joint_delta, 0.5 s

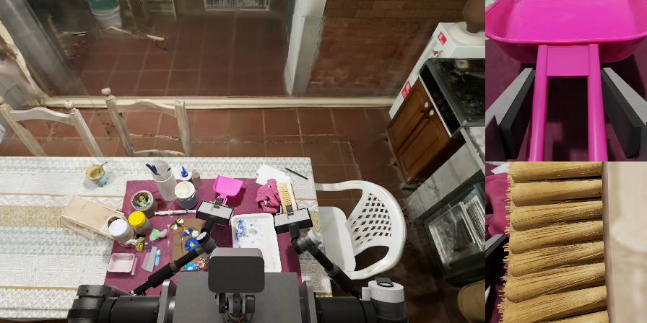R joints 117 -71 -128 -121 -6 90 25, 481 -226 148, 82 -5 -56, 13 -96 27, 68. L joints -91 -90 149 -104 42 63 -49, 548 89 81, 83 -20 -51, -25 -97 -3, 32. Camera -85 -9 1349, 56 0 -83, 0 -100 0

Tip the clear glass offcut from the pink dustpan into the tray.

R471527470487488391428489 L508588483431390424586490
